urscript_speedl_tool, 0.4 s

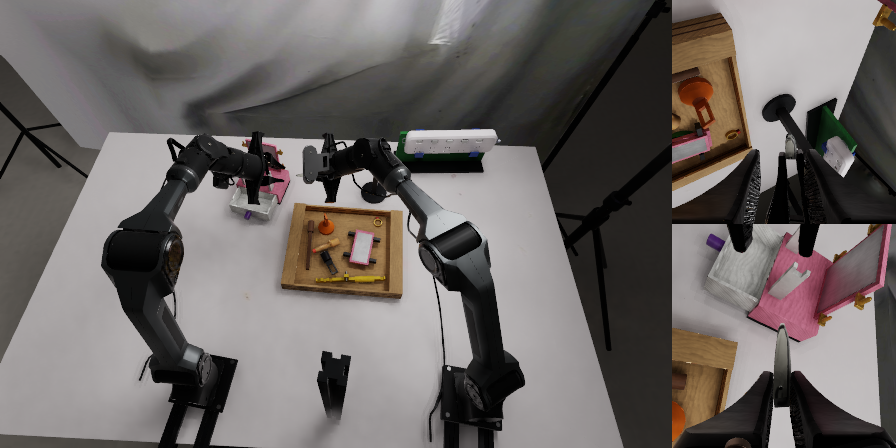R -56 753 588, -57 75 33, -3 -42 91, 10. L -139 725 568, 59 73 35, 6 -47 88, 25. Camera 930, 0 86 51, 100 0 0

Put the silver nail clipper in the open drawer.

speedl(in_tool([0.000, 0.000, 0.000, 0.00, 0.00, 0.00]), a=5) # right
rq_move(255) # right
speedl(in_tool([-0.008, 0.011, 0.024, -0.01, -0.08, -0.18]), a=5) # left
rq_move(194) # left
